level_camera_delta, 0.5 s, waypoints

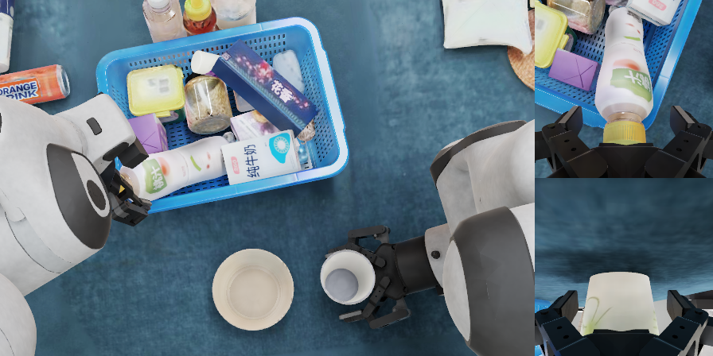R 107 1011 140, -85 50 -17, 20 -1 -98, 85. L -193 875 266, 23 96 15, 55 0 -83, 85. Camera 1031, 0 96 29, 100 0 0

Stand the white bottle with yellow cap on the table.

R550466510499501500501 L509528509501499499501
